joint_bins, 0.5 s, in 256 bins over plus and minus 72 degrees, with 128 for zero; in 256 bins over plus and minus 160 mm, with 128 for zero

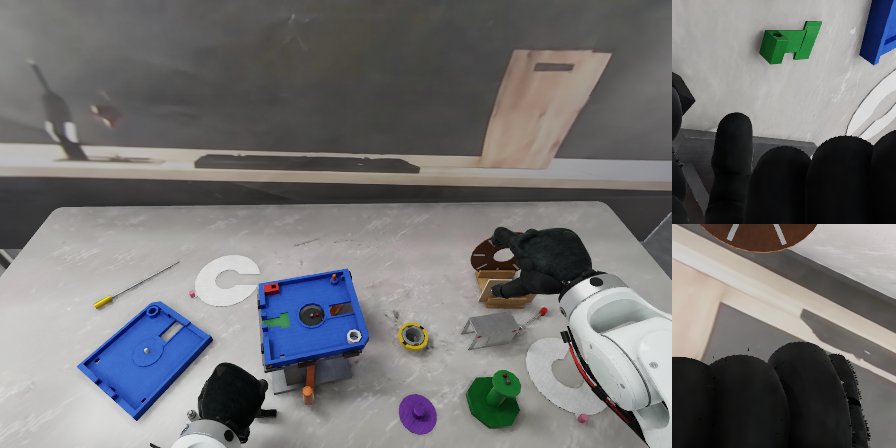R joints -105 -47 94 -116 -68 0 14, 481 -305 225, 37 37 -85, -93 15 -34, 67, tips -22 -108 192, -6 -194 204, 2 -129 114, 45 -151 89, 21 -128 75. L joints 76 -36 -14 -124 101 43 -50, 308 144 54, 9 4 -100, 100 3 9, 27, tips -24 143 204, -23 169 192, -16 130 115, -2 131 104, 11 127 97. Camera 86 -10 711, 72 0 -70, 1 -100 1

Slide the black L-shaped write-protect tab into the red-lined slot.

128 128 128 128 128 128 128 178 128 128 128 128 128 128 128 128 128 128 128 128 128 128 128 128 125 128 133 127 126 131 80 128 128 128 128 128 128 128 128 128 128 128 128 128 128 128
